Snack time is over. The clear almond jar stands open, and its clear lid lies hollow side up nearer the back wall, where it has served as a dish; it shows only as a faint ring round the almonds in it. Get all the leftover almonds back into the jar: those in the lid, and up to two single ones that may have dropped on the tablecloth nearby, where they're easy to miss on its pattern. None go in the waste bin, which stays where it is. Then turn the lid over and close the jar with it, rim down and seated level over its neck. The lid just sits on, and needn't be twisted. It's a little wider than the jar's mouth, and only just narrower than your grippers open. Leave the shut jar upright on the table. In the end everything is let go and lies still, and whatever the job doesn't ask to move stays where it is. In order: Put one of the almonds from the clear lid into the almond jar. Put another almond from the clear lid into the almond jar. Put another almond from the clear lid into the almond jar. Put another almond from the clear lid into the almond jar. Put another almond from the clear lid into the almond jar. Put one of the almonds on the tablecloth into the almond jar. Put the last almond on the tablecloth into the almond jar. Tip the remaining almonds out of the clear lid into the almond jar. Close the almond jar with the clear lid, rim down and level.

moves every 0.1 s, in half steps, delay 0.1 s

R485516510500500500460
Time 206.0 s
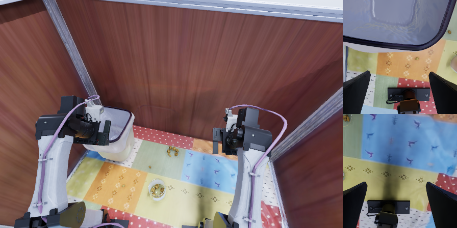C547 R560642327503587549600500493087 L423641337506587549600499490087

R471530522500498500460
R445554539497488494464
R427564548499478490486
R418576551496464482492
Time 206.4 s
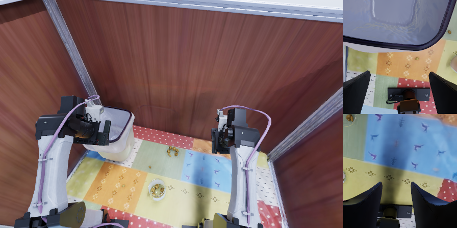C547 R553650332500588547600500500038 L423641337506587549600499490087

R418582553493456479500
R419588559492446473500
R421596563492438469500
R423596562495432464500
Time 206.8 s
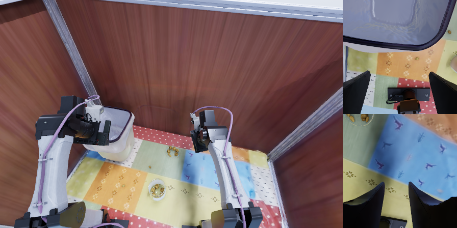C547 R537665342496590543596492526035 L423641337506587549600499490087

R425594562499428464500
R425594562503428463500
R425596562505428463500
R431592557506436467500
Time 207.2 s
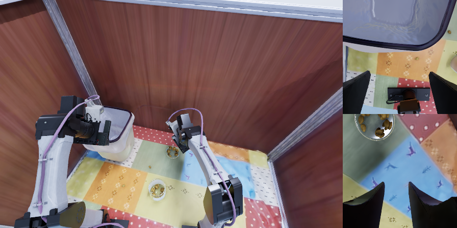C547 R522682353494591541578479559035 L423641337506587549600499490087

R436588553506442469500
R451574543507454475500
R460566535505464479500
R475550525504474485500
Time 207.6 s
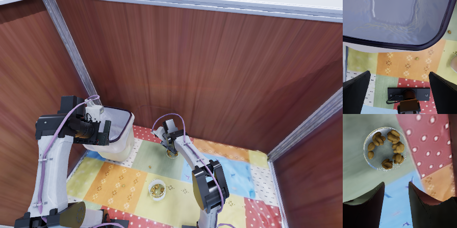C547 R510697361493591542555469578035 L423641337506587549600499490087

R484540520504482487500
R493522511503488492500
R497510506503492494500
R497504506503496496500
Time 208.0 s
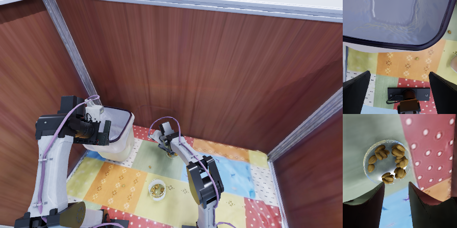C547 R508703363493591542546466582035 L423641337506587549600499490087

R497502506
R497502506
R497502506
R499502504
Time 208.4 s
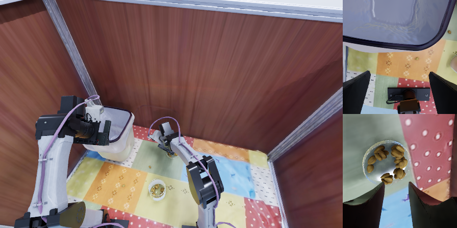C547 R507703364493590543546465582035 L423641337506587549600499490087

hold
hold
hold
hold
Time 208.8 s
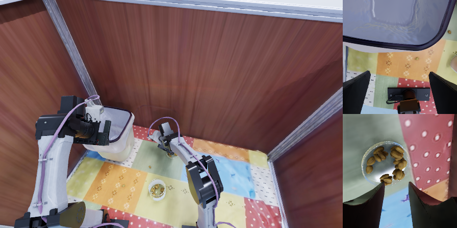C547 R507703364494590543545464582035 L423641337506587549600499490087

hold
R499510508497492494500
R498522518495486489500
R499530526492480483500
R498522534493478479500
R498512534500482486500
